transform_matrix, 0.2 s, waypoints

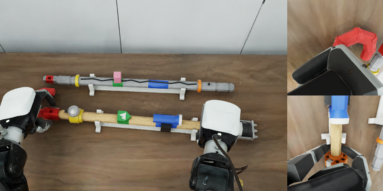R 480 -141 29, 15 -2 -99, 99 -8 15, 21, tips -1 136 179, -6 174 176, -16 123 109, -30 128 112, -51 130 118. L 509 250 36, 13 -43 -89, 98 -6 17, 39, tips 49 132 169, 45 189 164, 39 129 100, 54 130 101, 76 130 103. Camera 150 8 844, 46 0 -89, 1 -100 0
right matrix: 0.078 0.986 0.150 0.480 0.997 -0.076 -0.018 -0.141 -0.006 0.151 -0.989 0.029; gripper: 0.021; thumb: -0.001 0.136 0.179; index: -0.006 0.174 0.176; middle: -0.016 0.123 0.109; ring: -0.030 0.128 0.112; little: -0.051 0.130 0.118
left matrix: 0.131 0.983 0.128 0.509 0.898 -0.063 -0.435 0.250 -0.419 0.172 -0.891 0.036; gripper: 0.039; thumb: 0.049 0.132 0.169; index: 0.045 0.189 0.164; middle: 0.039 0.129 0.100; ring: 0.054 0.130 0.101; little: 0.076 0.130 0.103

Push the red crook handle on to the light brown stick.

right matrix: 0.076 0.986 0.149 0.480 0.997 -0.074 -0.019 -0.141 -0.008 0.150 -0.989 0.029; gripper: 0.000; thumb: -0.002 0.136 0.179; middle: -0.016 0.124 0.109
left matrix: 0.133 0.983 0.128 0.509 0.898 -0.065 -0.434 0.250 -0.418 0.172 -0.892 0.037; gripper: 0.048; thumb: 0.049 0.131 0.169; index: 0.046 0.190 0.164
